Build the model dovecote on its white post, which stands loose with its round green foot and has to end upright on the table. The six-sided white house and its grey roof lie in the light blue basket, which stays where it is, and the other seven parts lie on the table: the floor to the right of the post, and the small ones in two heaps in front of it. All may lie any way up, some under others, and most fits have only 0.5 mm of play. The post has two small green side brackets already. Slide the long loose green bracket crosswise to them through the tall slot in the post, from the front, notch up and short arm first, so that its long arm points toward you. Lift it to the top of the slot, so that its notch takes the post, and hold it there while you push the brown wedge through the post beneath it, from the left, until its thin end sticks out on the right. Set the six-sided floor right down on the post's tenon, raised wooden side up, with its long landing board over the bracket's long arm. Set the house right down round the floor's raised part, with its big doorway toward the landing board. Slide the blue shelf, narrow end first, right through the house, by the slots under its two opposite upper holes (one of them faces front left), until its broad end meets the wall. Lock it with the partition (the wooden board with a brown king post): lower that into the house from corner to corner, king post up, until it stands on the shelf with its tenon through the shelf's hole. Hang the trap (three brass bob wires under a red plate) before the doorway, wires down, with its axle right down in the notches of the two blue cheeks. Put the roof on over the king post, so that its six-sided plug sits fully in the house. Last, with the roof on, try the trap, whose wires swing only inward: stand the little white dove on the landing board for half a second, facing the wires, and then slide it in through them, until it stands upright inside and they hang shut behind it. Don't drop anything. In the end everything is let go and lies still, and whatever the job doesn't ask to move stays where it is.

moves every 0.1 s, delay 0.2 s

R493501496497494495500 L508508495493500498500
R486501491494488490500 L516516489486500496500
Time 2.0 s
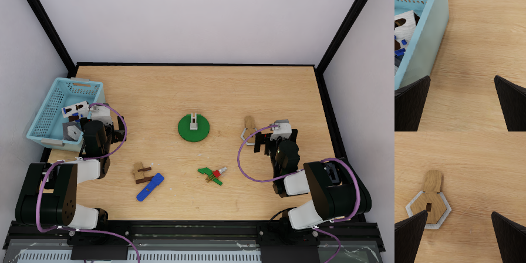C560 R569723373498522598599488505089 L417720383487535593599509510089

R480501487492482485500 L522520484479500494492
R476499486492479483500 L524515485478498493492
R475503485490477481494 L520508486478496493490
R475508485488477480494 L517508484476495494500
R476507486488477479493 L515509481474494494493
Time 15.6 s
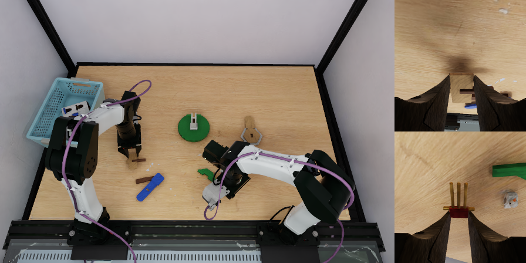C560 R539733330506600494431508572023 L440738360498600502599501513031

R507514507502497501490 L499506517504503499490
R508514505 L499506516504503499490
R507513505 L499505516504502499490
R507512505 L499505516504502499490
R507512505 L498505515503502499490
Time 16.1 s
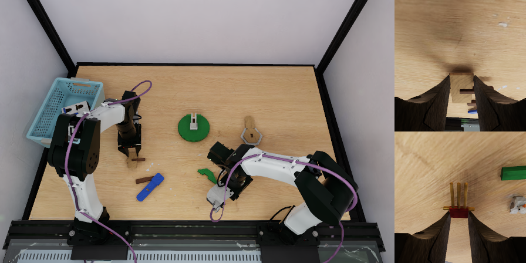C560 R541736330504600496429506570023 L439740362499600502600501509031

R508513505 L498506514503502499490
R507510505 L498504513503501499490
R506509504 L499502513504501499490
R506507504 L499501513504501499490
R506507503 L499501513504501499490
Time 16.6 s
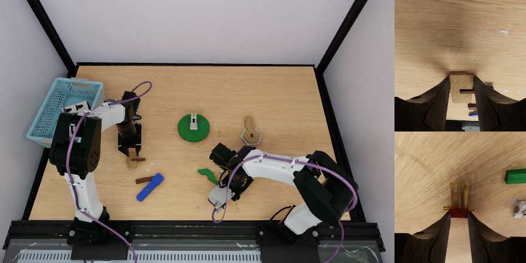C560 R542739331503600497429504570023 L439742363499600502600501509031

R507506502 L499501513504501499490
R507506502 L499501513504501499490
R506506501 L499501513504501499490
R504504501 L500501512503501500490
R501501502 L500501510503500500490
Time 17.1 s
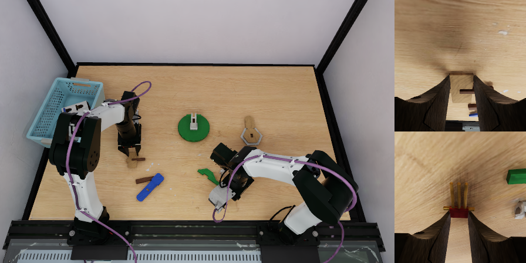C560 R543740331503600497428505570023 L439742363500600502600500508031

L500501507
L500501503
L499501502
L499501502
L500501502
L500501502
L499501502
L499501502
L500501502
L500501502
L500501502
R500501501501500499514 L500501502501500501514
R501501501501500499514 L500501502501500501514
R501501501501500499513 L500501502501500500514
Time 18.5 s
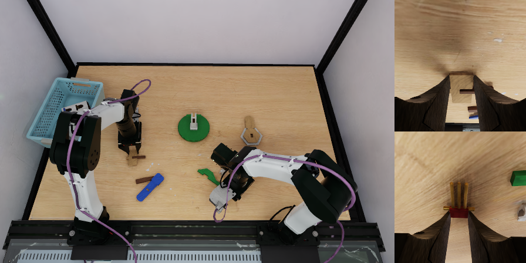C560 R543740331504600496428505569023 L439742366501600504600499507032

R498501503 L503502501
R498501504 L503502500
R498501504 L503502500
R497501504 L503502500
R497496504 L504496500
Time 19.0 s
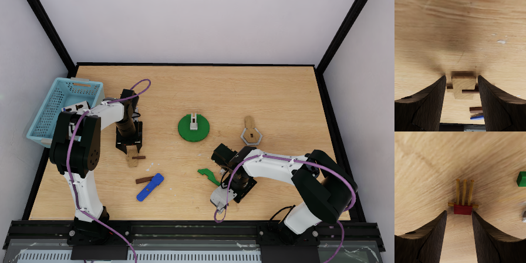C560 R544740330505600495428508569035 L438741366499600505600500507044

R497491503 L504491499
R497478502 L504479499
R497467500500499501500 L504467498
R504467490 L518467491499496499500
R512473479 L531471479498491500500
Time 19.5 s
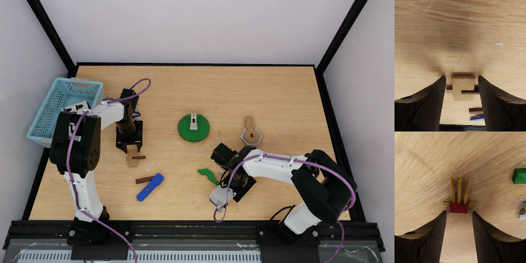C560 R544739332505600497428506569035 L439741368500600507600500507044

R521483468 L539476469496487500500
R528492461496500497500 L547480463495485501508
R530496458495500496500 L545483461495482501508
R528496461496501497500 L539484461495480502506
R528495461496502497500 L537484462495479502505
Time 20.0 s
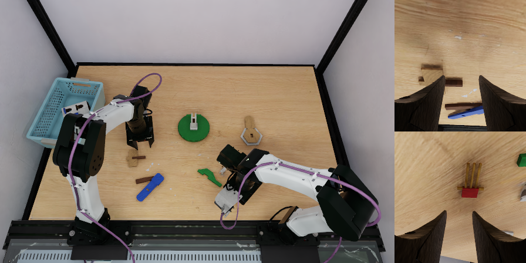C560 R548733326502600500427501568035 L453736368500599512598497518052

R528495461497502498500 L536484462495479503505
R528496462496503497500 L534484463495480503500
R523497470496503497500 L534484465495480504505
R517497479496503496500 L535483467496479504505
R512498486495503496500 L533484469496479504500
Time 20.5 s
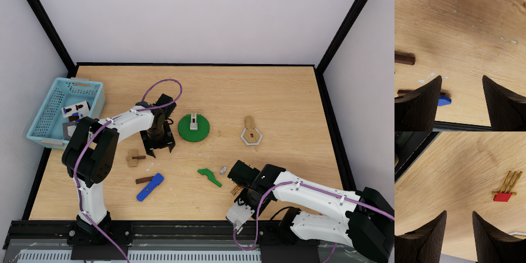C560 R554732316501600501426500567035 L469736361499599513594497535057

R510499488496502496500 L532489467495479505500
R509499489496502497500 L530493466494479507500
R508499489496502497500 L527494466493479508500
R507499491497502497500 L527493466493479508500
R505499494 L525492467494479508500
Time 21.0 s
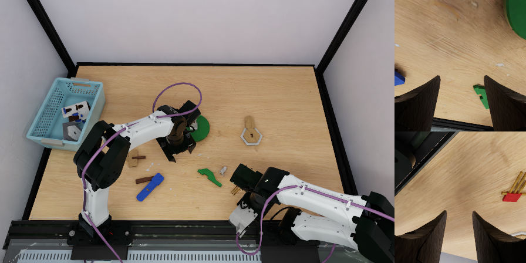C560 R557732314503600500427502568035 L488733356499599516584493553061

R503499496 L521492467494480508500
L509493471494484509500
L503494472494486509500
L498493475494488510500
L498493476494490510500
